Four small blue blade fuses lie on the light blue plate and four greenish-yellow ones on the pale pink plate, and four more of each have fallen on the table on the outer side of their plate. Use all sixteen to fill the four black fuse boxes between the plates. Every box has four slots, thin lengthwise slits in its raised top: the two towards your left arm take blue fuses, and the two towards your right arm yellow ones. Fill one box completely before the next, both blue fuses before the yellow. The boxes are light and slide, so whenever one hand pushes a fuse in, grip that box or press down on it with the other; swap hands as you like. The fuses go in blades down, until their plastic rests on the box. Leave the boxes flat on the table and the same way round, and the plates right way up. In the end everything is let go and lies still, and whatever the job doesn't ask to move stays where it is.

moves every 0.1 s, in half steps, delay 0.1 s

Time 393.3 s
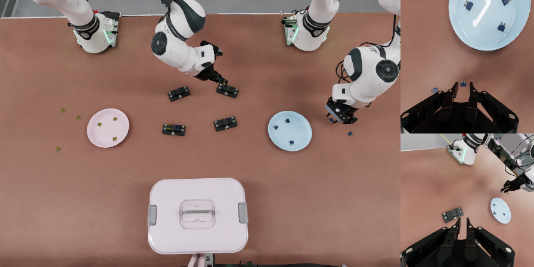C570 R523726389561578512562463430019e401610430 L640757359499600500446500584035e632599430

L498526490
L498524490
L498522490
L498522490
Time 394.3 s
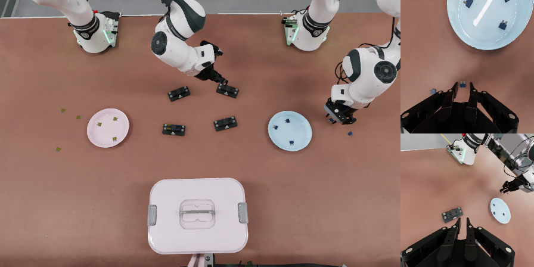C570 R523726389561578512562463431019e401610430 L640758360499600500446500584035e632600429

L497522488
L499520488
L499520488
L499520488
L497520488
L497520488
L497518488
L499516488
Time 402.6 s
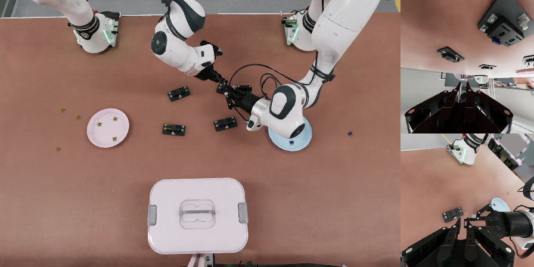C570 R523726389561579512562463430019e401610430 L523734387438539568426501432016e610619407

L498496500
L498496500
L498496500
L498496500
L498496500
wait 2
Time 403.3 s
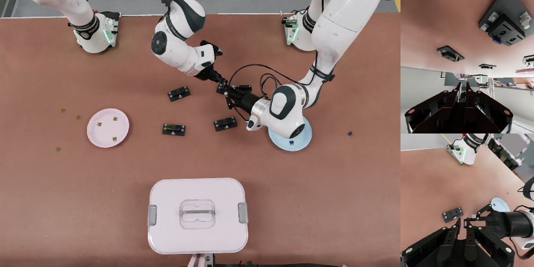C570 R523726389561579512562463430019e401610430 L523734387438538568427502432016e610620407

hold
hold
hold
hold
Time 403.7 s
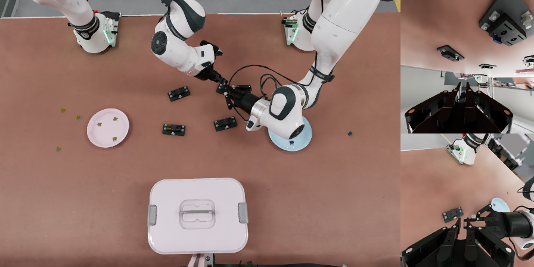C570 R523726389561579512562463430019e401610430 L523734387438538569427503432016e610620407

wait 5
R501508496
R503512493
R502518489
R504518491
R506522492
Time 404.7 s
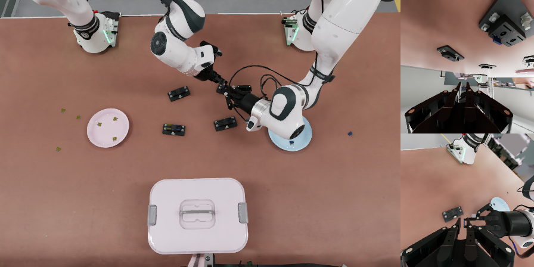C570 R522726388561579512561463430019e401610430 L523734387437537568427503432016e610620407

R511528493
R511528495
R513528495
R513526493
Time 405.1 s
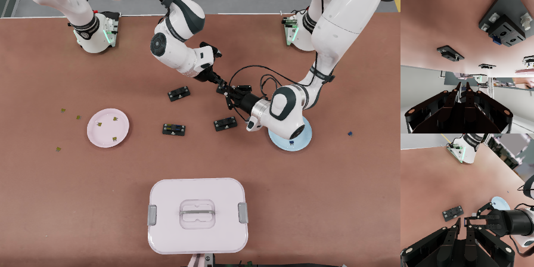C570 R522728388560579512561464430019e401610429 L523734387437537568427503432016e610620407

R515522493
R514520491
R514518491
R514518491
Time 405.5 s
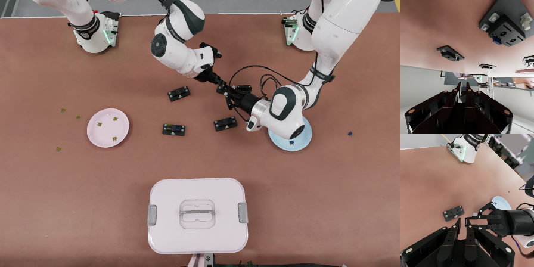C570 R521728388560579512562464430019e402610429 L523734387437537568427503432016e610620407

R516516490
R516516490
R516516490
R516512490
R516510490
R516508490
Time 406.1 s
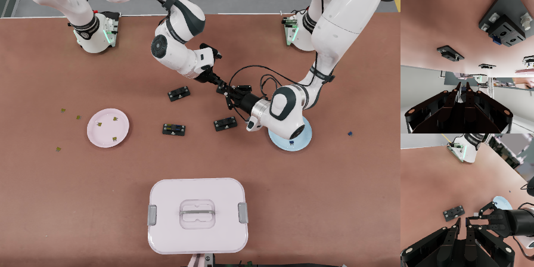C570 R522729388560579513562464430019e402611428 L523734387437537568427503432016e610620407

R516508490
R516508490
R514510491
R511508493
R505506497
hold
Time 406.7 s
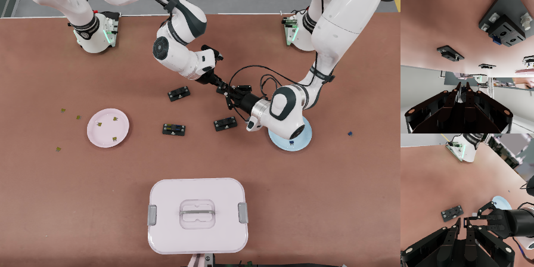C570 R523731387560579512561464430019e403612427 L523734387437537568427503432016e610620407

hold
hold
hold
hold
hold
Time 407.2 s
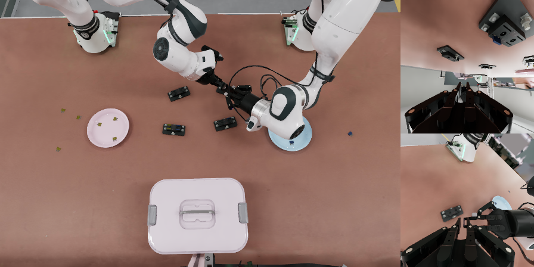C570 R523731387560579512562463430019e403613427 L523734387437537568427503432016e610620407

hold
hold
R500498500500500500482
R498498500500500500482
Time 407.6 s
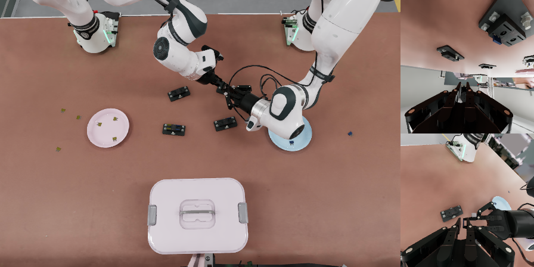C570 R524730387561579512562463431018e403613427 L523734387438538569427503432016e610620407

R498498500500500500483
hold
hold
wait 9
L500502502500500500514
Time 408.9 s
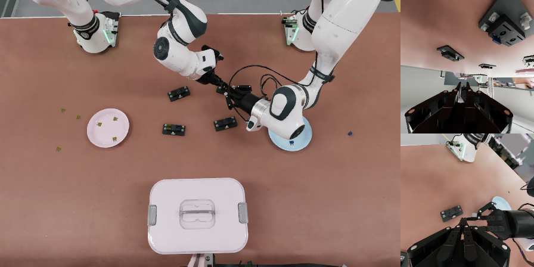C570 R524730387561579512562463431004e403613427 L523734387438538568427503432016e610620407

L500502502500500498513
L500502502500500498513
L500502500500500500506
hold
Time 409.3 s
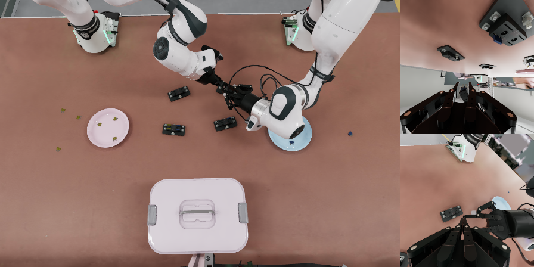C570 R524730387561579512562463431004e403612427 L523734387438537569427503432029e610620407

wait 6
R497496503 L506504490
R497494503 L513508483
R487494499504502501497 L514508480493502504500
R476496495507506505497 L512506481486504509500
R474500477514514509497 L512504481475508516500
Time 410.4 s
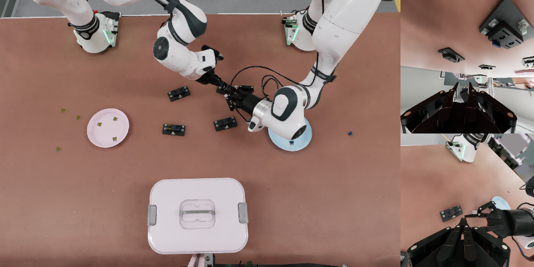C570 R524730387561579512562463431004e403612427 L524735386437538568427501432029e610620407

R473506461522522514497 L514502478464510520500
R486514438524526517497 L517500476458512524500
R505518421524526517497 L522498479456512524500
R517516439519520512497 L520498487469510517500
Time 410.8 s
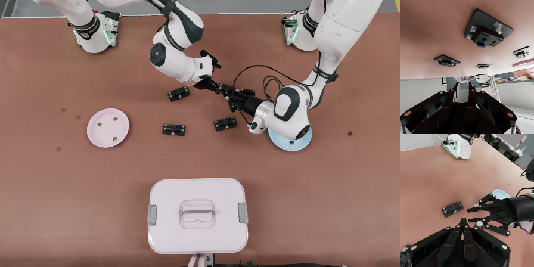C570 R518731379557581514556474421004e403613426 L526735381435542563425479438029e611619408

R535528435517520513497 L522500489469510515471
R546544430517520513497 L522504487467510516471
R547548436517518513497 L518504488470508513472
R554558429517520513497 L519504485469510515487
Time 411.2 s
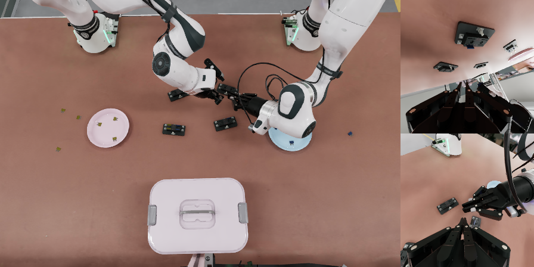C570 R520732371554583515550484415004e406617424 L528735378434546559425463445000e613616409

R555566424518522515497 L519504483465512516500
R549560436515518513497 L515504486471510515500
R550564442515520513497 L517506484467512516500
R549568446518522515497 L518506482463512517500
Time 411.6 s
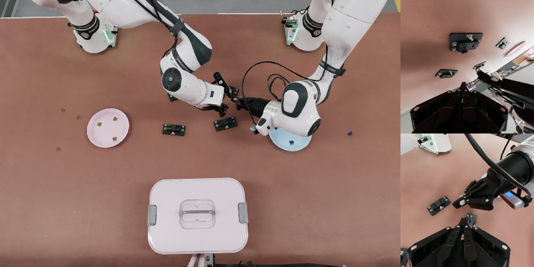C570 R525737362551584518542493410004e412626420 L530736375433550555426449456000e614615410

R543570455518526518497 L519510477457514518500
R541570462519528520497 L521508477455516520500
R535562474514524517497 L519508475453516521500
R529552481511520514497 L517510476453518521500
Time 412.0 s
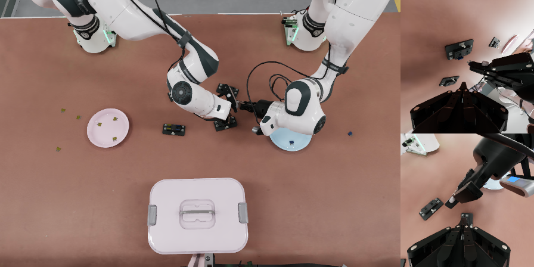C570 R528744357547586520531505405004e416635417 L533738371432554549429434475000e615614411

R522538487507512511497 L515510474453518519500
R514528491502506510497 L513510475453516519500
R510522492500504508497 L510512473453516519500
R509520494499502506497 L508512474453516519500
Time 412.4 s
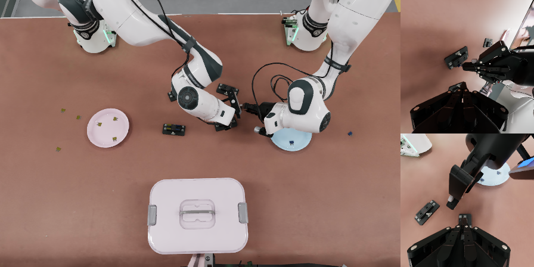C570 R530747356546587521527509404004e419639416 L536741366431559542435424499000e617613412

R507520496499502506497 L508512474453518519500
R507522496499502506497 L506512474453518519500
R507522496499502506497 L504514472453518517500
R507522496499502506497 L504516472453518517500
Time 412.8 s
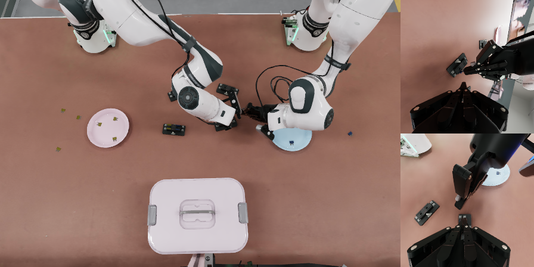C570 R530746356546587521526509404004e419639416 L538743363430562535442422521000e617613412

R507522496499502506497 L500518473452518515500
R507522496499502506497 L498520474452520515500
R507520496 L495524477454520514500
R507516496 L490526476454520514500
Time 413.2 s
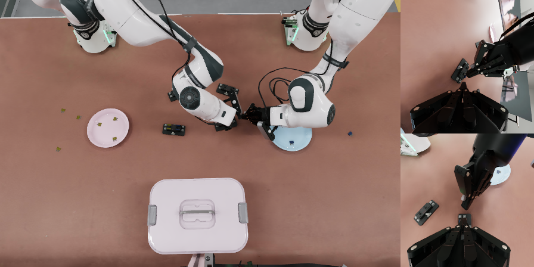C570 R530748356544587520526509404004e420640416 L539746358429565527451426546000e618613412

R503510497 L487530478456520512500
R501502496 L483532481458518512500
R499498496 L482528485467514509500
R497498497 L481524490469512509500
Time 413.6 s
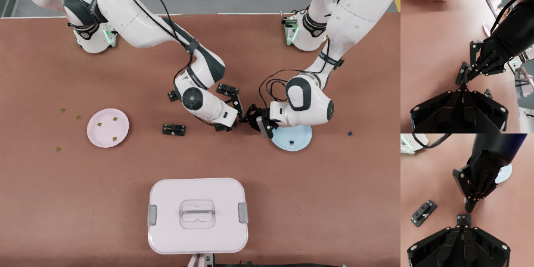C570 R531749356544588520526509404004e421642416 L538750356428567519461439569000e618613411

L481522490469512509500
L481518490471512509500
L482518494467514507500
L482518494461518507500
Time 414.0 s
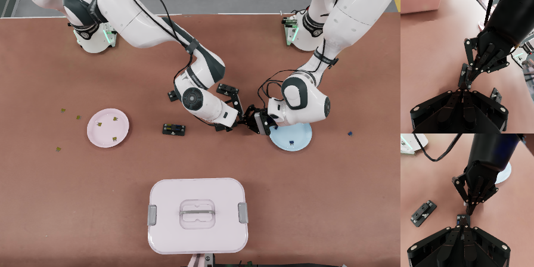C570 R531749356544588520525509404004e421642416 L537752355427567514469450581000e618614410

L483516496464516506500
L483512498471512507500
L487508497483506506500
L489506496491502504500
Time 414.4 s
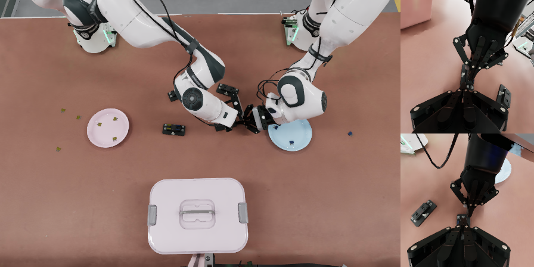C570 R531749356543588520525509404004e421642416 L536753355427568508476464590000e618614410

L492504494
L490504494
L491504496
L489504496
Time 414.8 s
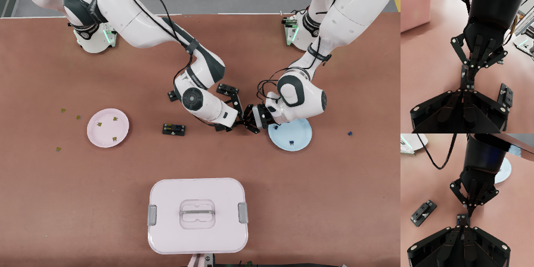C570 R531749356543588520525509404004e421642416 L536753355427568507477465591000e618614410

L489504496
L489504496
L489504496
L491504496
L495504495
L497502495
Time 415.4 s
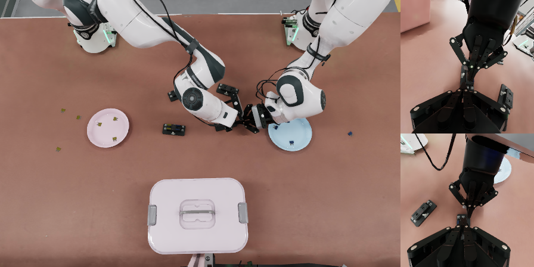C570 R531749356543588520525509404004e421642416 L535754355426567507477465591000e619615409

L496500493
L496498493
L494498493
L494498493
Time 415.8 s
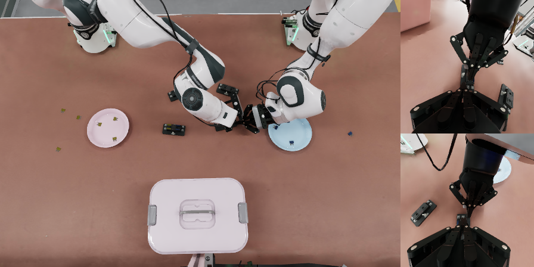C570 R531749356543588520525509404004e421642416 L535754355426567507476465591000e619615409

L494498493
L494498493
L495498495
L495500495
L497500497
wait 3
R500502502 L497506503
R499504504 L493512506
R499506504 L493518506
